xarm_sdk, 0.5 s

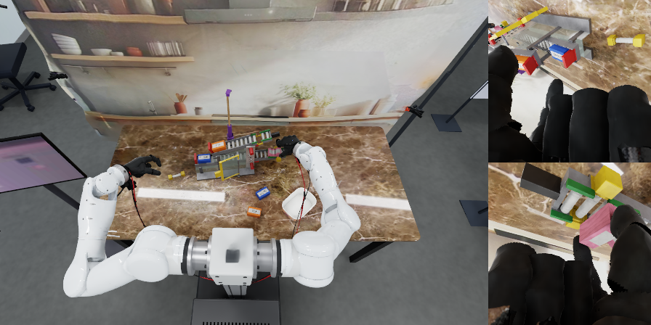R 609 -207 131, -4 59 -81, -100 -5 1, 37, tips 3 -117 210, 10 -171 196, -24 -127 100, -12 -128 91, 9 -120 81. L 397 356 268, 2 -89 -46, 88 24 -41, 46, tips -35 115 206, -21 168 200, -28 125 101, -16 123 93, 2 118 87. Camera -164 -33 1264, 53 1 -85, 3 -100 0
right.set_servo_cartesian([609.4, -207.4, 131.2, 179.5, 36.2, -87.4])
right.set_gripper_position(330)
right.move_thumb(2.8, -117.2, 210.0)
right.move_index(10.3, -170.7, 196.4)
right.move_middle(-24.2, -126.9, 99.8)
right.move_ring(-12.5, -128.5, 91.3)
right.move_little(8.7, -120.0, 81.5)
left.set_servo_cartesian([397.1, 356.3, 268.4, -138.0, 51.8, 140.3])
left.set_gripper_position(393)
left.move_thumb(-35.1, 114.9, 205.5)
left.move_index(-20.8, 168.3, 199.8)
left.move_middle(-28.4, 125.4, 100.6)
left.move_ring(-16.2, 122.6, 92.9)
left.move_little(2.4, 117.6, 86.6)

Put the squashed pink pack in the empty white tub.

right.set_servo_cartesian([560.8, -256.1, 133.9, 176.9, 34.8, -99.2])
right.set_gripper_position(253)
right.move_thumb(1.9, -116.4, 210.3)
right.move_index(10.3, -170.6, 196.3)
left.set_servo_cartesian([397.0, 356.5, 268.2, -138.1, 51.9, 140.2])
left.set_gripper_position(416)
left.move_thumb(-34.5, 115.2, 205.5)
left.move_index(-20.5, 167.9, 199.6)
left.move_little(2.3, 117.7, 86.5)
